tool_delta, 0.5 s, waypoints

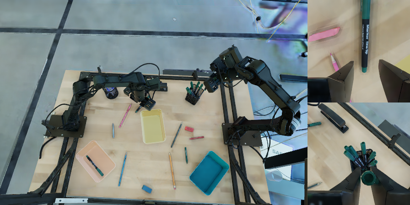R 288 755 482, -34 85 39, 75 0 66, 10. L -73 969 447, -4 100 -1, 80 2 -60, 28. Camera 1039, 1 91 42, 100 -1 0

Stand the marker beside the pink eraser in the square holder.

R516497532500500500490 L500501539500500500501
